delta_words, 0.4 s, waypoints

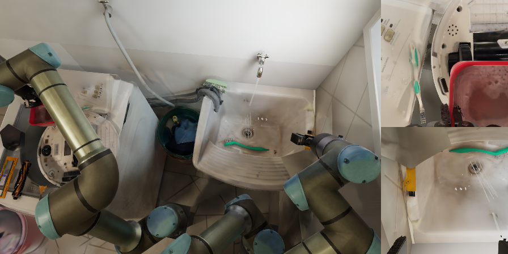R 334 778 243, 9 87 48, -98 -1 20, 88. L -658 753 419, -4 100 1, 4 1 -100, 4. Camera 1391, -9 93 36, 99 10 0

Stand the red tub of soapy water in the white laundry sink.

L right 184 down 37 away 111 cw 24 tipleft 2 close 4
